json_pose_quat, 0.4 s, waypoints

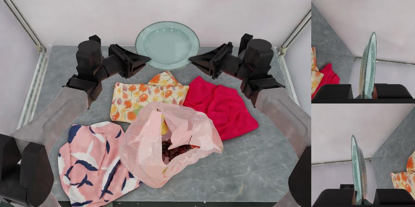R 490 -90 259, 63 74 -24, -16 -17 -97, 4. L 494 55 251, 66 -71 -25, 18 -18 97, 6. Camera 74 25 801, 43 0 -90, 1 -100 0
{"right": {"position": [0.490, -0.090, 0.259], "rotation": [0.581, -0.736, 0.277, -0.209], "gripper": 0.004}, "left": {"position": [0.494, 0.055, 0.251], "rotation": [0.571, 0.734, 0.293, 0.222], "gripper": 0.006}}

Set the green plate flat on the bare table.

{"right": {"position": [0.491, -0.090, 0.260], "gripper": 0.051}, "left": {"position": [0.491, 0.054, 0.245], "rotation": [0.573, 0.737, 0.287, 0.216], "gripper": 0.000}}
